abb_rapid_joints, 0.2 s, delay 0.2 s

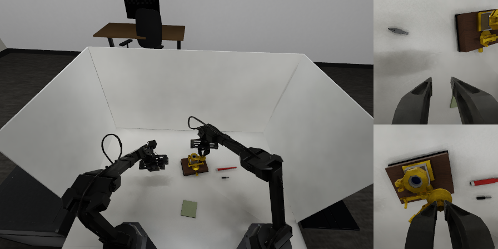R joints 29 31 -12 -1 72 33, 424 -52 142, -2 0 -100, -3 -100 1, 11. L joints -8 1 38 -28 41 10, 332 178 144, 18 -34 -92, 0 -94 35, 27. Camera -114 69 943, 70 -3 -72, -1 -100 3
T_ROB_R: MoveAbsJ [29.5,31.3,-12.4,-1.3,71.9,32.6], vmax, fine, tool0;
T_ROB_R: g_MoveTo 10.5;
T_ROB_L: MoveAbsJ [-8.3,0.6,37.7,-28.4,40.7,9.9], vmax, fine, tool0;
T_ROB_L: g_MoveTo 26.9;

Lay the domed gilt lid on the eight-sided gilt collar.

T_ROB_R: MoveAbsJ [31.4,36.4,-23.1,-1.3,77.1,46.2], vmax, fine, tool0;
T_ROB_R: g_MoveTo 0.0;
T_ROB_L: g_MoveTo 26.2;
